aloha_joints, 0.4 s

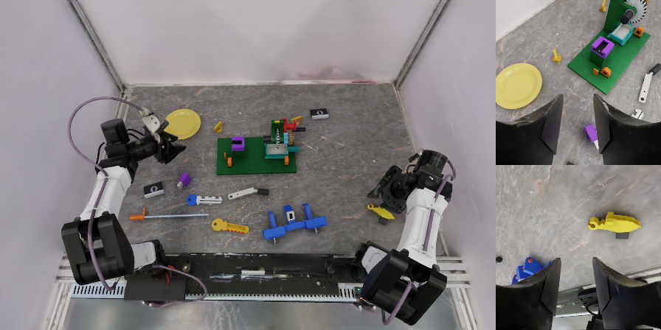R joints -30 59 45 -55 -14 11, 189 -357 116, 43 4 -90, -56 -78 -29, 43. L joints 13 73 45 -6 57 30, 344 248 189, 63 -72 -30, -76 -65 -1, 40. Camera -160 0 962, 48 4 -88, 2 -100 -3
[0.223, 1.274, 0.794, -0.111, 0.997, 0.528, 0.46, -0.532, 1.027, 0.789, -0.959, -0.249, 0.198, 0.50]

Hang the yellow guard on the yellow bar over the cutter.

[0.223, 1.274, 0.794, -0.111, 0.997, 0.528, 0.47, -0.591, 0.804, 0.599, -0.851, -0.071, -0.017, 0.50]
